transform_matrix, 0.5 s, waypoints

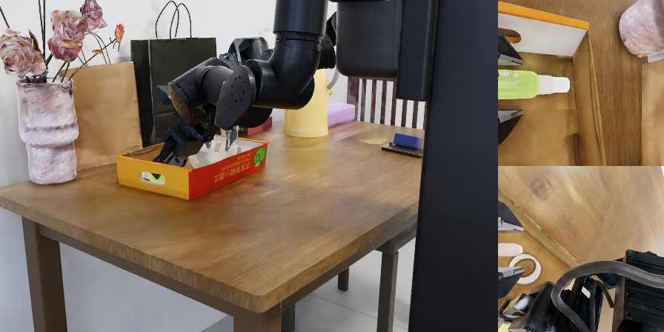R 358 59 92, -34 51 -79, 68 72 17, 39. L 432 170 32, 56 15 -82, 8 -99 -13, 49. Camera -532 1043 395, 61 -75 -26, -78 -63 0
right matrix: -0.653 0.676 -0.341 0.358 0.478 0.717 0.507 0.059 0.588 0.168 -0.791 0.092; gripper: 0.039
left matrix: 0.826 0.084 0.558 0.432 -0.003 -0.988 0.153 0.170 0.564 -0.128 -0.816 0.032; gripper: 0.049

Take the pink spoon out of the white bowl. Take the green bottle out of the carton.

right matrix: -0.655 0.674 -0.341 0.358 0.477 0.719 0.506 0.058 0.586 0.169 -0.792 0.091; gripper: 0.004
left matrix: 0.826 0.077 0.559 0.434 -0.013 -0.988 0.156 0.172 0.564 -0.136 -0.814 0.030; gripper: 0.022
